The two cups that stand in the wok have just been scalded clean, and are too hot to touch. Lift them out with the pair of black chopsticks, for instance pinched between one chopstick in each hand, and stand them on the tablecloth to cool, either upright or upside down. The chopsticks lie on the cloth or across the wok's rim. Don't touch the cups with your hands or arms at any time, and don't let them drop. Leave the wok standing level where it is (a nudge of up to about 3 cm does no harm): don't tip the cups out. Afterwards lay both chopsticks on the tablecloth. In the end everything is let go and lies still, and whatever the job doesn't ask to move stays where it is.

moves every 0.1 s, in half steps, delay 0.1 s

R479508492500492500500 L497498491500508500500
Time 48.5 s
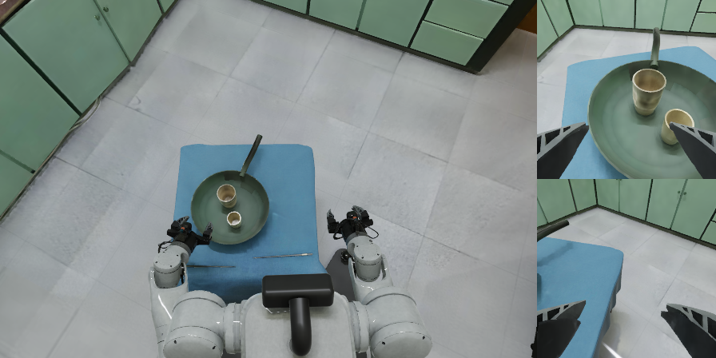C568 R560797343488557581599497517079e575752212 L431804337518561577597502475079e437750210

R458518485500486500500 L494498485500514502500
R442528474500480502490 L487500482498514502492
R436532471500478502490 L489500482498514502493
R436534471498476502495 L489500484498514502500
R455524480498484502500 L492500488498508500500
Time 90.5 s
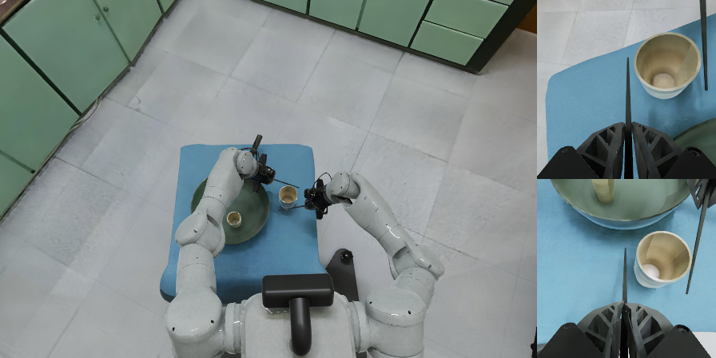C568 R531819353453588504508499600005e597743283 L498821382546588511476524406005e449735303

hold
hold
hold
hold
R502484500 L500484500502502502496
R502468500 L500468498501500504496
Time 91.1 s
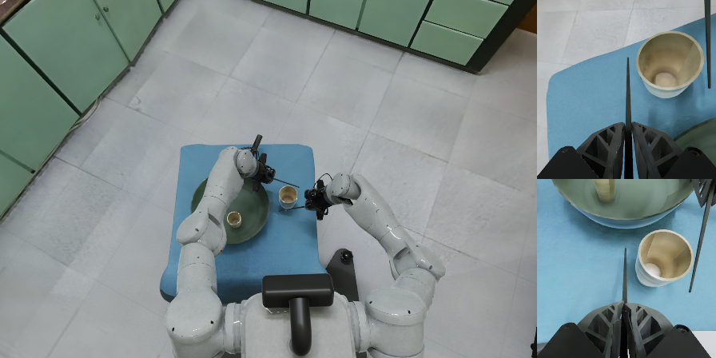C568 R531818352453588504508500600005e597743282 L498820383546588511476524406005e449734304

R496432501 L494436497501500506496
R494406501502498502496 L493412495501500506496
R466410496503498505496 L468414484502498502496
R442432486499500506495 L442432472500496502496
R429464478497498508496 L425472465496492499496
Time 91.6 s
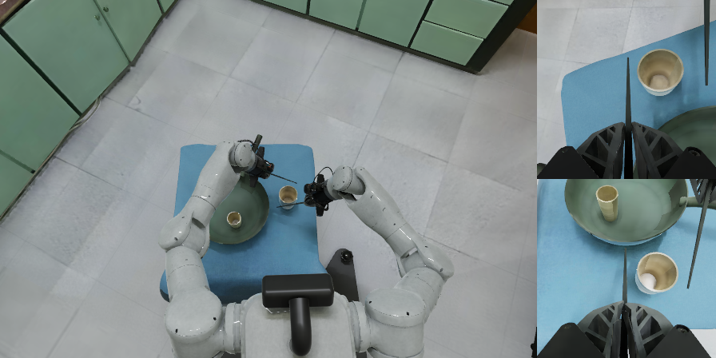C568 R525801350451587503509501600005e600740283 L491802380540591511477522405005e435733300

R432488480499498506496 L437494467497494495496
R439500477497498506496 L437506465495494495496
R437504475495498505496 L439504467495494495496
R435504477495498505496 L435506467495494495496
R437506475497498506496 L437506467494494497496
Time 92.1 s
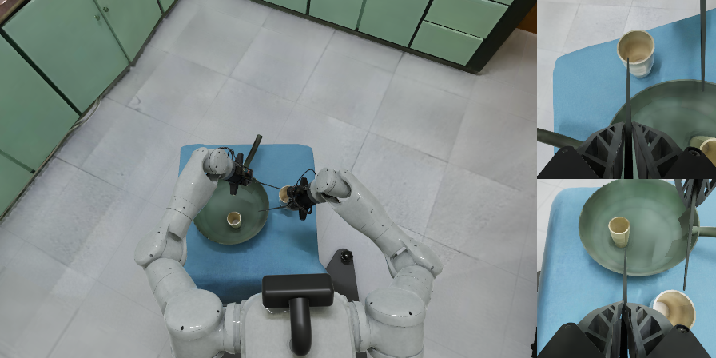C568 R511799346447585501508504600005e594743285 L476802372543589511482520404005e422734291

R439506475497498504496 L435506467494494497496
R438506473495498503496 L437504467495494495496
R437504475495498505496 L434506469495492495496
R439506477495500505496 L437506467495494495496
R435508477495500505496 L435506467495494495496
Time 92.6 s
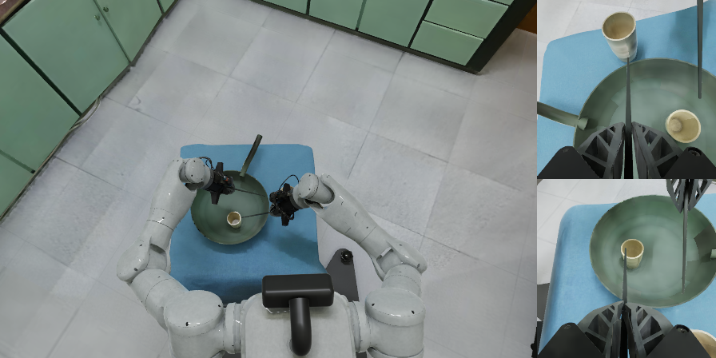C568 R495800340444583498508507599005e586747286 L460803364547588509488516402005e413733283

R437506475495498503496 L436506469494494497496
R451520479495498503496 L447518475494494497496
R464530486 L461528479496496497496
R474534487 L469532482496496499496
R478526488 L474524487
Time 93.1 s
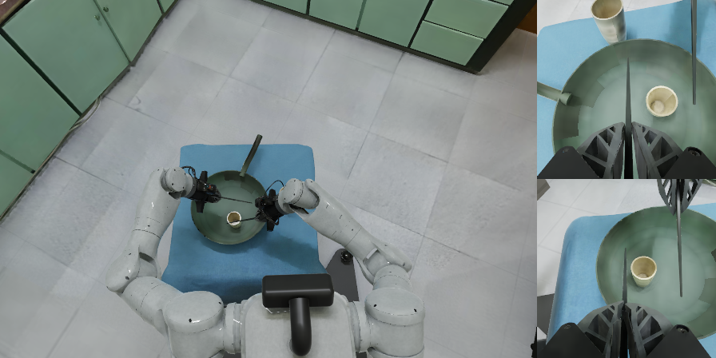C568 R483804336441581496507510599005e577751285 L447808358549587507492512401005e408732277

R481520491498500502496e480512488 L479518490498496498496e492492497
R487514492e484510489 L485512493
R493512495 L489514496
R498514498 L498512500
R500514500 L500514500
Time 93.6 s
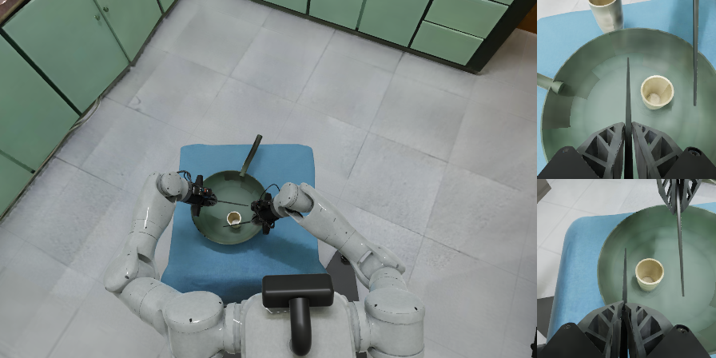C568 R480808334441580495507511599005e574753284 L444812357550587508494512401005e407731276

R498514500 L498514498
R498514500 L498514498
R498514498 L498514498
R498512498 L498512498
R498506498 L498506498
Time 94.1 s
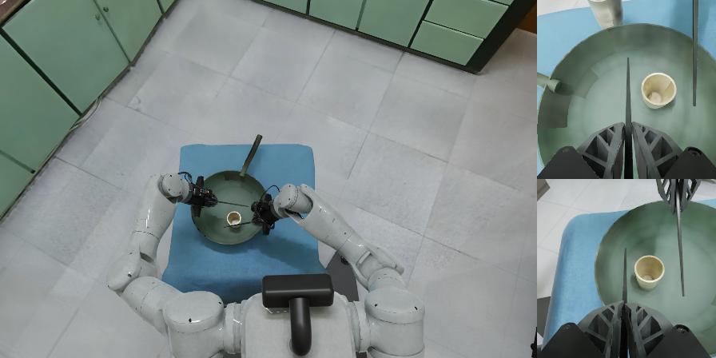C568 R480811335441580495507511599005e573753283 L444814357550586508494512401005e408732277

hold
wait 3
R500518500 L499518496
R499534504 L499532494
R500554502 L499554492
R500566502 L499566494
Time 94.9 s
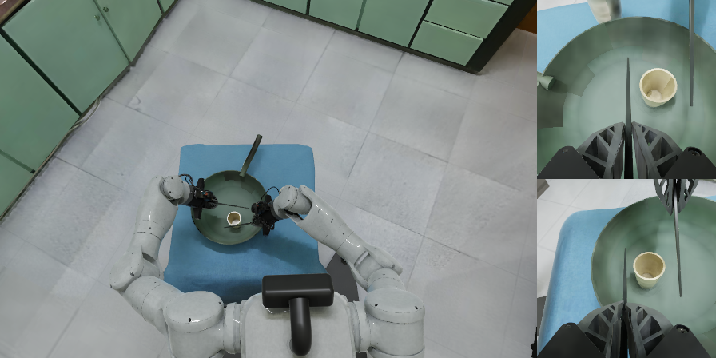C568 R480817336440580495507511599005e571754283 L444821356550586508494513401005e410734277

R502564502 L500564488
R501554504 L498552487
R499528504 L497528491
R500508512 L498510487
R500498522 L499502484
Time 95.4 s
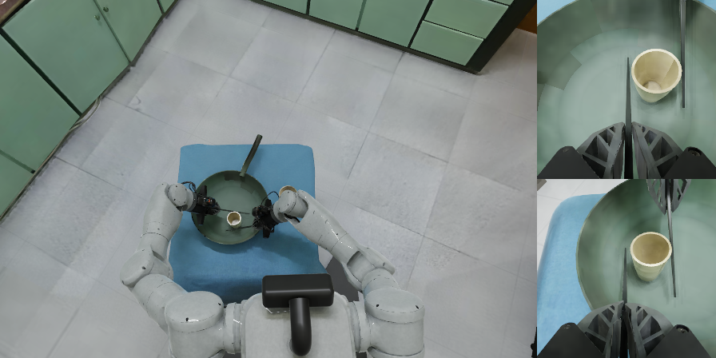C568 R480828336441580495507512599005e568754283 L444831354550587507494512401005e414737279

R502496525 L497504481
R502494523 L499504484
R502490523 L500500486
R503488521 L500498486
R503476521 L500490488
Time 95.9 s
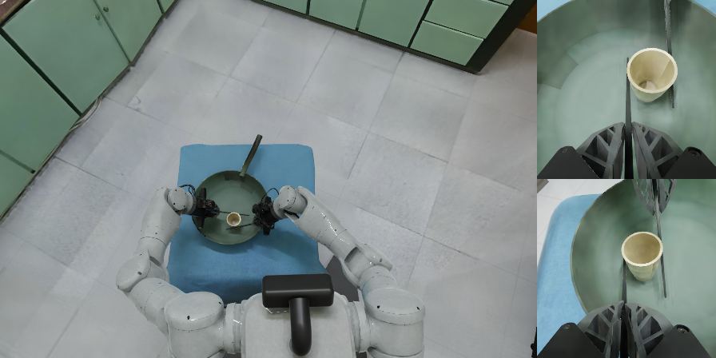C568 R480828338441580493506513599005e566753285 L444831352550586509495513401005e411737275

R503466521 L500482488
R503464521 L500480488
R501468520 L500482488
R501478518 L500492488
R503486521 L500500488
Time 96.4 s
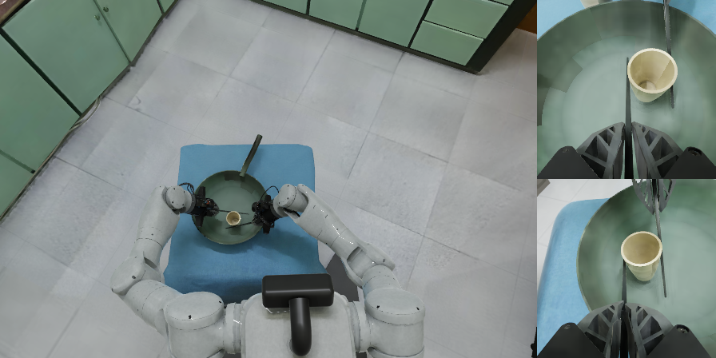C568 R480823338441580493506513599005e568753285 L444826352549586509495513401005e409735274

R503490519 L500504488
R503490519 L500504488
R503490519 L500504488
R503490519 L500504488
R503490519 L500506488
R501492516 L498506487
R501492516 L498506487
R501492516 L500506488
R501492516 L500506488
R501492516 L500506488
R502494514 L500506488
R502494514 L500506488
R502494514 L500506488
R502494514 L500506486
R502494513 L500506486
R502494513 L500506486
R502496513 L500506486
R502496513 L500506486
R502496513 L500506486
R502496513 L500506486
R502496513 L500506486
R502496513 L500506486
R502496513 L500506486
R502484513 L500496486
R502472513 L500484486
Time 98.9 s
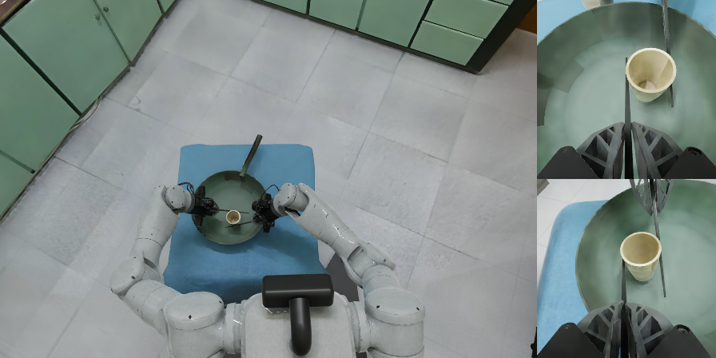C568 R480822339441580493506513599005e569752286 L444825352550586510496514401005e408734273

R506446511 L505458485
R512428510 L511438484
R535420510 L535428486
R554420505504504501495 L556428481498506502496
R567446501504504501495 L572452480498508500496
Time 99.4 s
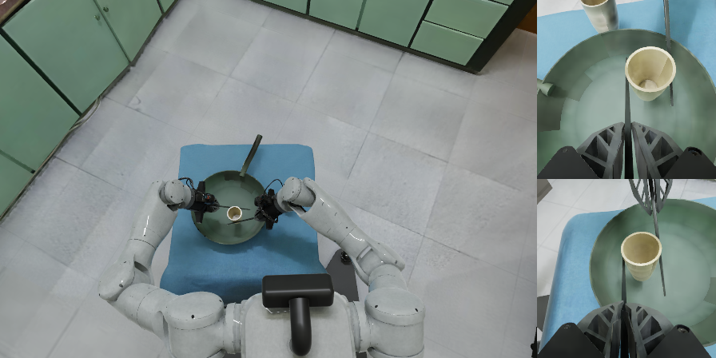C568 R484807338441580493507513599005e575751286 L448811352549587510496513401005e404731271

R569472498 L575476478496508499496
R574486496502506498495 L577488475496508499496
R574492496502506498495 L579494475496508499496
R576498497 L579500475496508497496
R578502497502506500495 L581504475496508497496
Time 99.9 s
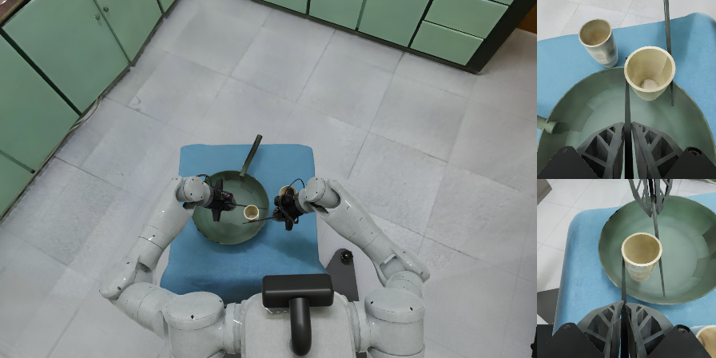C568 R501801336440580495509512599005e590749280 L465805350549587509493514401005e405732272

R553502501 L554504479496506499496e519522505
R553502501 L557504477496506499496e521524506
R563500497502504498495 L567504475494506499496
R576500495500506498495 L582502473496508497496
R551502499 L555502477496508497496
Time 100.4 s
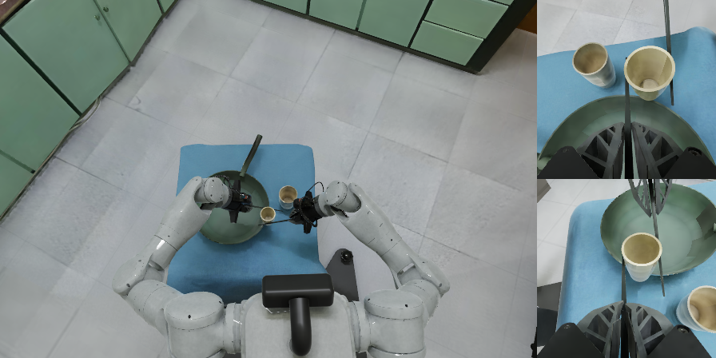C568 R516801334440580497511512599005e600746273 L480805348549587508491514401005e411737274

R551504501 L557506477496506499496
R563504499502504498495 L567510475496506499496
R576506495502506498495 L584508474496508497496
R568526495 L571528474494508499496
R557546498 L563548476496506499496
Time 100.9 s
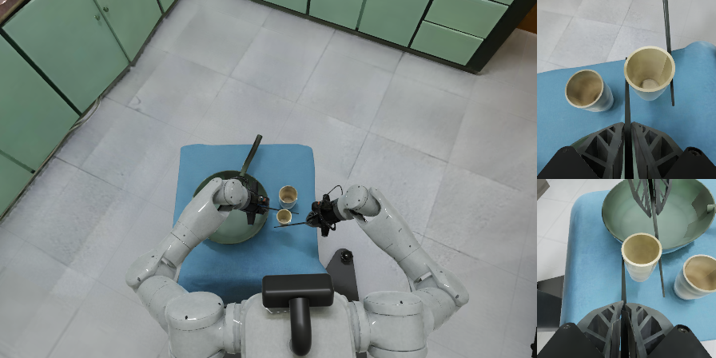C568 R532803331439580498513512599005e608742266 L497807347549587506488514402005e418742278

R545546500500506498495 L545550475494504499496
R526554500 L526558476494504499496
R515566507 L512570480496504499496
R508556503 L506562477494504501496
R506554503 L504562476494504501496e526520492
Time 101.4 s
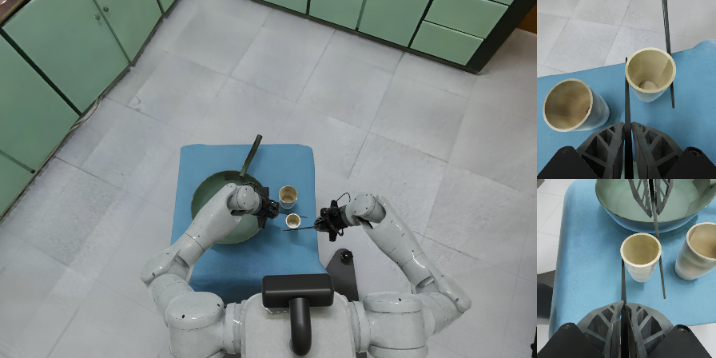C568 R537815330440580499514512598005e608743263 L503819346550586506487515402005e425746279

R503556507 L503564480e528522491
R501542506 L502550478492500499496
R501526508 L503534482494500499496
R502522511 L505528485
R501520508 L503528482
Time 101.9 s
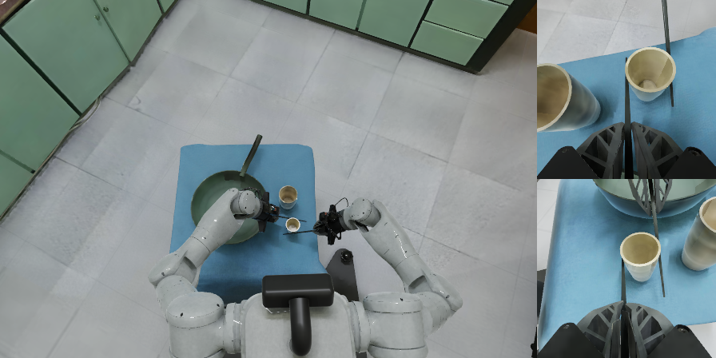C568 R538826330440580499515512598005e605746263 L503829346550587506487514402005e429749278

R501516508 L503526482496504501496
R500508502 L504516489
R498502498 L503506496
R496500489 L502500500
R497500483 L503500505
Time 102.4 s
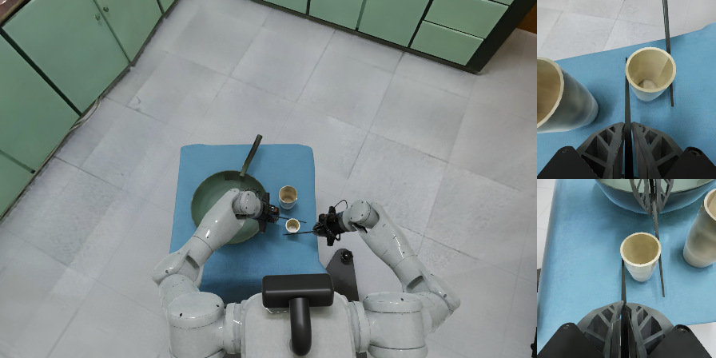C568 R537828330440580501515511598005e604746262 L503832346549587505486513402005e431749280

R499500480 L503498507
R499502480 L503498509
R498504477 L500498512
R496504475 L500498512
R498504475 L502498513
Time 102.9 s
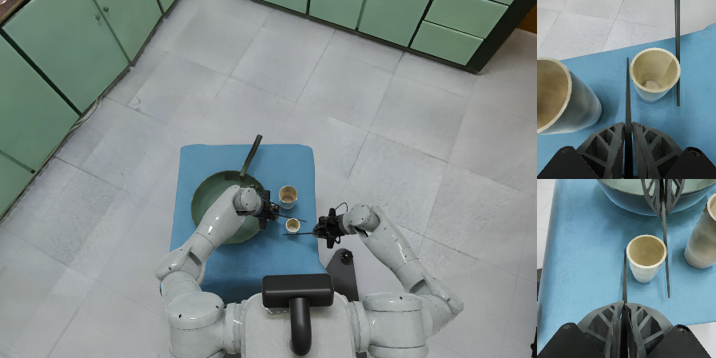C568 R537828327440580502516510598005e606746260 L503832349549587503485512402005e433749282

R499504480 L503498509
R499504484
R498504487
R498504487
R498504487
R498504487
R500506488
R500506488
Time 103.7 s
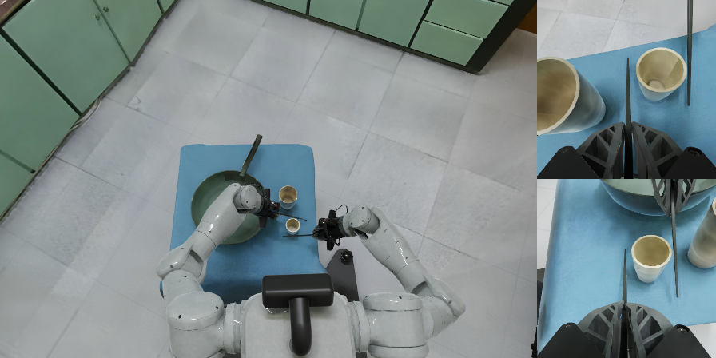C568 R537827326440580502516510598005e606746259 L504832350549587503485512402005e434749283

R500504490
R500504490
R500504490
R499504492
R499504492
R499502494
R499502494
R499502494
R499502494
R499502494
R499502494
R499502496
hold
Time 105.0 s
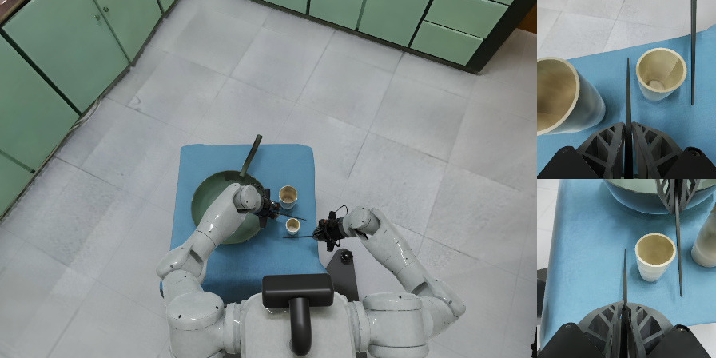C568 R537828325440580501516511598005e606746259 L504832350549587503485512402005e433748283

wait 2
R504494499 L500476500
R511486498 L500452500
R514484500 L499432506502496498496
R512486502 L499424506503490496496
R510488502 L499422504503490494496
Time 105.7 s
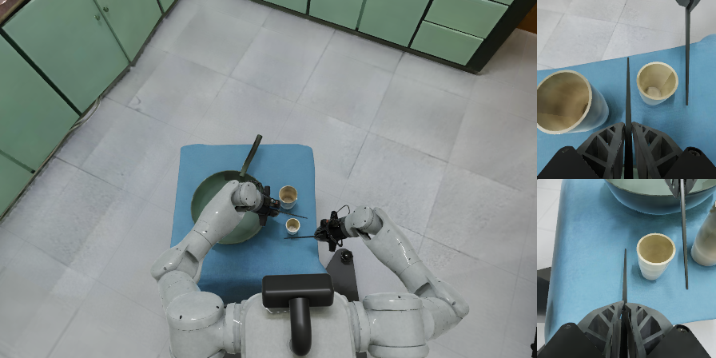C568 R539825324440580500515511598005e608744258 L504820350550587505489512401005e429747281

R508490501 L498446500503494496496
R501496496502500502496 L482452501503486494496
R493498493503502507496 L468446497503476492496
R493500493503502507496 L465448500505476493496
R495500493503502507496 L456466495505478493496
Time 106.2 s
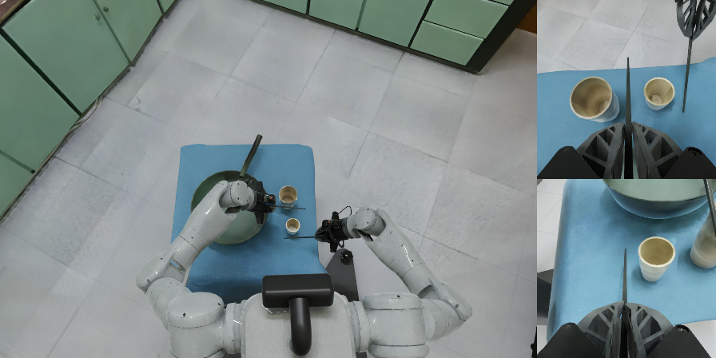C568 R539824323438578501516511598005e609744256 L499806349553583514504514401005e420745274

R493498495503502507496 L437478491505476493496
R493500493503502507496 L429484490503476494496
R487506494505502509496 L431490490503478494496e471496434
R481512491505502509496 L426496491503478494496e475496433
R477516490503502509496 L422500491503476494496
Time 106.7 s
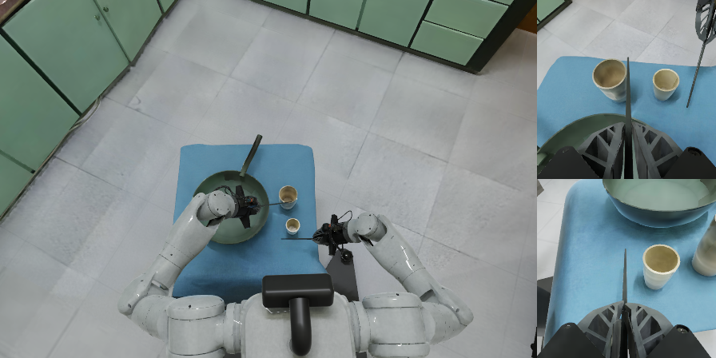C568 R536825321432574505516508598005e609744253 L483803347554579528525516405005e411743260

R483512493503502507496 L444500495503484496496
R483514491503502509496 L447500491503486496496
R480516488503502509496 L434498493505482495496
R478518488503504509496 L420502490503478494496
R483512491503502507496 L444502493503484496496
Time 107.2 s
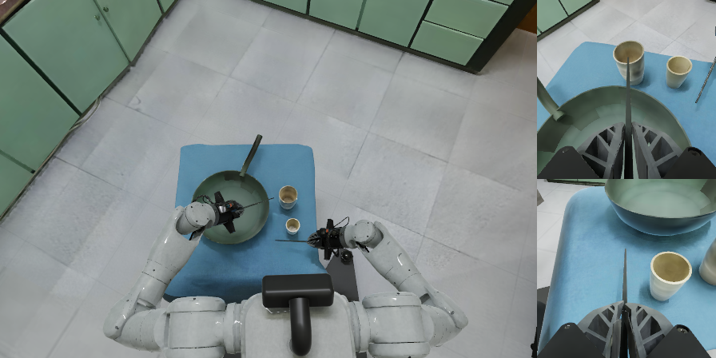C568 R531828320428569508517507598005e606747251 L469803346553576537539517410005e407740248

R484514489503502507496 L444500493502484498496
R479516490503502509496 L435498491503482494496
R476518486502502511496 L420500490503478494496
R483514491503502507496 L441504492500484498496
R484514489503502507496 L442502492502484498496
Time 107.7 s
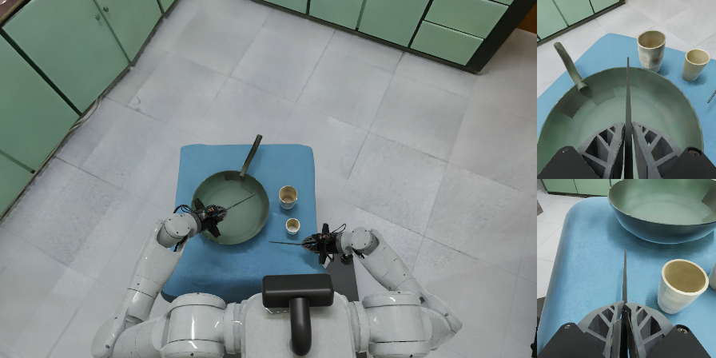C568 R526831317423563511518505598005e603749249 L454802344551572547554516417005e404736238

R479514490503502509496 L432500493503480496496
R476518486502502511496 L419502488503478496496
R483514491503502507496 L441502492503486496496
R485516491501502506496 L442502492501484496496
R479514490503502509496 L432500493503480494496
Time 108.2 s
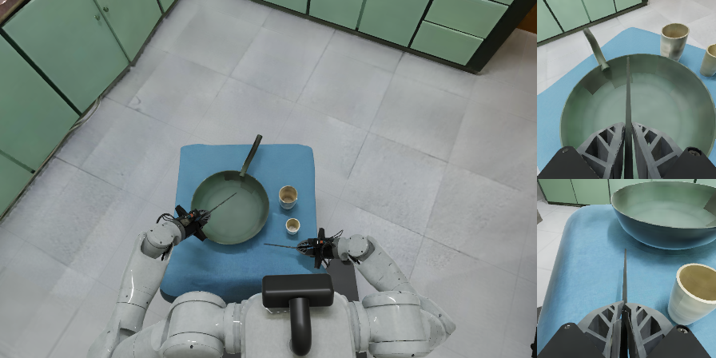C568 R521835315419557514519504598005e600751247 L439802342546569556566515427005e403733230

R475516490504504511496 L420502490503478496496
R483512491503502507496 L442502492500484498496
R484516489501502506496 L444504493503484496496
R479516490505502509496 L432506493505478495496
R474520487504502511496 L421512489503474494496
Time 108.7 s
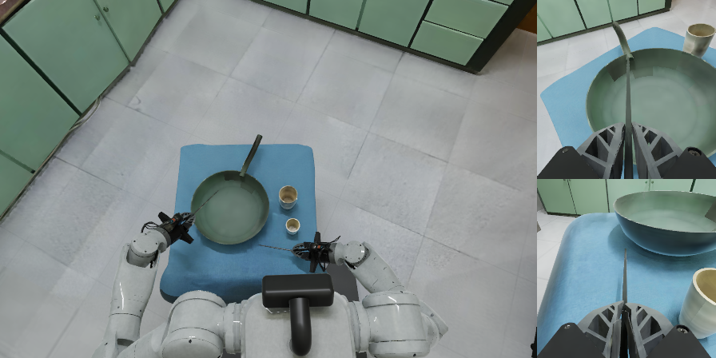C568 R516838313415550517521502598005e596754246 L424803340540565564578514438005e405733224

R485512491501502506496 L450506494501484496496
R485514493501502506496 L456522495503482494496
R479518494505504509496 L450538496505474493496
R479520492503504509496 L453542492501476494496
R479518492503502507496 L472548497501478494496
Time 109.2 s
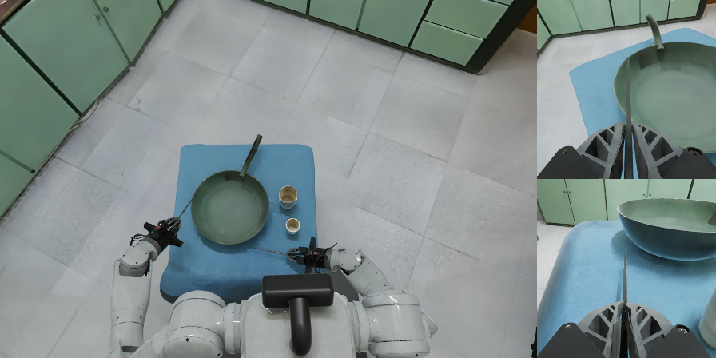C568 R511842310412543520523501597005e590757246 L411809338530562573589510455005e410737220

R480516497505502507496 L480560501503476492496
R477518494505502509496 L489572496504476490496
R488520498 L490572498503478494496
R496518501 L496574499501478494496
R499516506 L500574500503478492496
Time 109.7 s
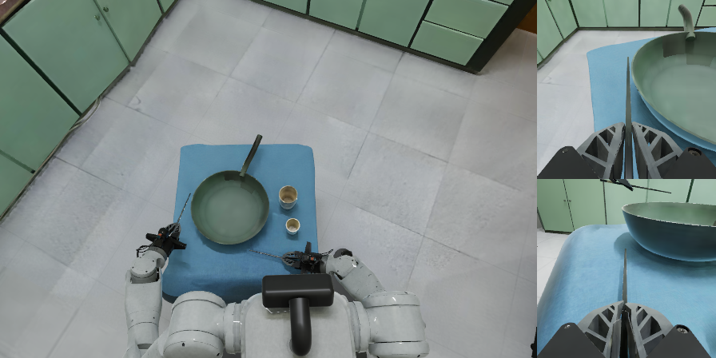C568 R507846308410538522524500597005e584759248 L406825338518558580597505474005e419746222

R499510504 L500552500503486496496
R499512504 L500554500501486496496
R499516504 L497560504503484496496
R497516504 L504566501501484494496
R499510506 L500548500501488496496
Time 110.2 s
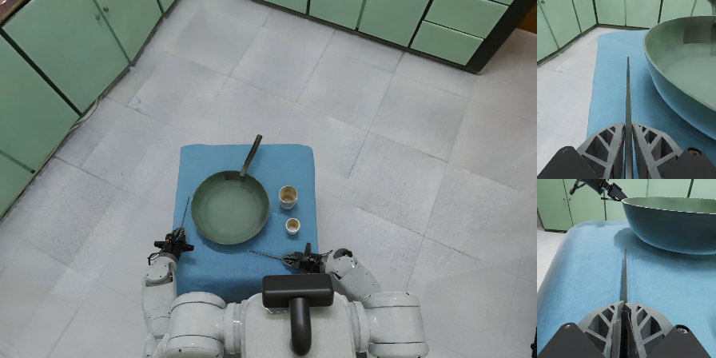C568 R507850308410538522524500597005e581760251 L407840338509555583599501489005e427753228

R499506506 L506534503
R499504504 L511530506
R500504502 L513526506
R499502504 L510520504
R499502504 L506516503
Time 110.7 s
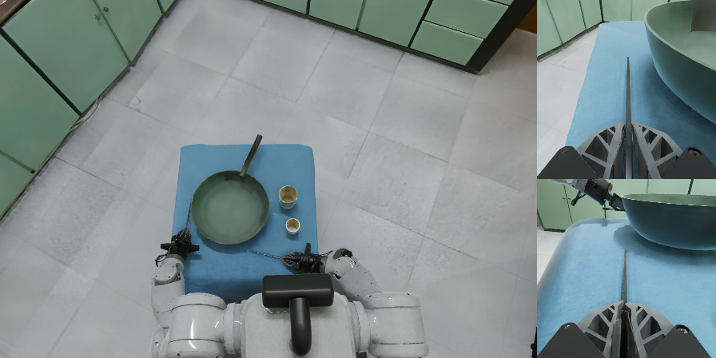C568 R507852308410538522524500597005e580761252 L409848339506554584600500493005e431757234

R497500504 L506512503
R497502504 L504512503
R499502504 L502512500
R499504504 L500512500
R499504504 L502512500
